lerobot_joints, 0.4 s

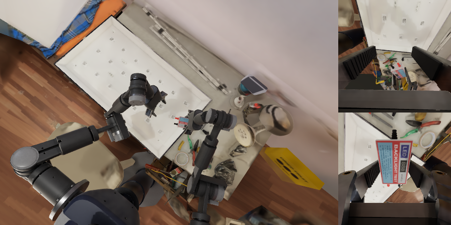R joints -22 112 90 -50 4 120 86, 545 -17 255, -8 18 -98, -89 -45 -1, 56. L joints -151 -113 110 -86 -28 139 -144, 515 132 314, 0 -22 -98, 100 2 0, 74. Camera 382 -30 1317, 14 11 -98, 60 -80 0
{"right_j1.pos": -21.7, "right_j2.pos": 112.4, "right_j3.pos": 89.8, "right_j4.pos": -50.1, "right_j5.pos": 4.1, "right_j6.pos": 120.3, "right_j7.pos": 86.4, "right_grip.pos": 74, "left_j1.pos": -150.5, "left_j2.pos": -113.0, "left_j3.pos": 110.4, "left_j4.pos": -86.3, "left_j5.pos": -27.8, "left_j6.pos": 139.0, "left_j7.pos": -143.9, "left_grip.pos": 99}

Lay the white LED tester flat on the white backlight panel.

{"right_j1.pos": -15.1, "right_j2.pos": 112.9, "right_j3.pos": 82.2, "right_j4.pos": -44.6, "right_j5.pos": 15.8, "right_j6.pos": 116.8, "right_j7.pos": 109.6, "right_grip.pos": 20, "left_j1.pos": -156.5, "left_j2.pos": -113.0, "left_j3.pos": 115.5, "left_j4.pos": -79.5, "left_j5.pos": -34.4, "left_j6.pos": 131.9, "left_j7.pos": -157.6, "left_grip.pos": 99}
